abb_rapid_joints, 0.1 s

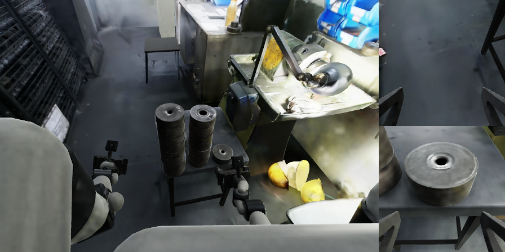R joints 23 3 0 -86 -8 -2 -11, 527 -153 21, 90 16 -41, 18 -98 0, 88. L joints -12 4 26 -41 -23 -1 -15, 577 361 -1, 75 10 -66, -2 -98 -18, 89. Torso joints 553. Base. Camera 64 58 723, 72 -5 -69, -3 -100 4
T_ROB_R: MoveAbsJ [22.6,2.9,0.4,-86.3,-8.4,-2.1,-11.1], vmax, fine, tool0;
T_ROB_R: g_MoveTo 88.4;
T_ROB_L: MoveAbsJ [-11.5,3.6,26.2,-41.0,-23.1,-1.2,-14.8], vmax, fine, tool0;
T_ROB_L: g_MoveTo 89.3;
Set_torso [553.2];
Set_base [0.0,0.0,0.0];

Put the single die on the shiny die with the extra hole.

T_ROB_R: MoveAbsJ [18.7,1.0,0.9,-81.6,-8.7,-2.7,-11.1], vmax, fine, tool0;
T_ROB_R: g_MoveTo 89.9;
